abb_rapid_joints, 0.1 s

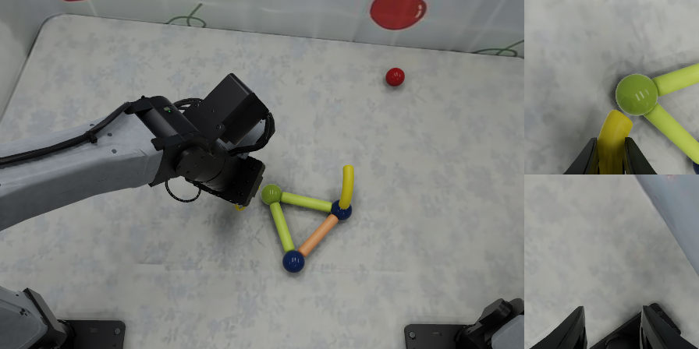R joints -46 53 59 -83 -7 -5, 121 -407 180, 25 -9 -96, -64 -76 -10, 36. L joints -47 95 62 -38 6 -22, 232 32 69, 14 -31 -94, -46 -86 22, 17. Camera -20 -1 678, 41 1 -91, 1 -100 -1
T_ROB_R: MoveAbsJ [-46.4,52.9,59.3,-82.8,-6.9,-4.5], vmax, fine, tool0;
T_ROB_R: g_MoveTo 36.3;
T_ROB_L: MoveAbsJ [-47.4,95.1,62.3,-38.0,6.1,-21.9], vmax, fine, tool0;
T_ROB_L: g_MoveTo 17.1;

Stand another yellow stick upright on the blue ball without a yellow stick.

T_ROB_R: MoveAbsJ [-37.2,48.0,57.2,-86.2,-6.5,-3.6], vmax, fine, tool0;
T_ROB_R: g_MoveTo 36.7;
T_ROB_L: MoveAbsJ [-48.7,99.1,70.1,-50.5,6.2,-32.3], vmax, fine, tool0;
T_ROB_L: g_MoveTo 2.8;
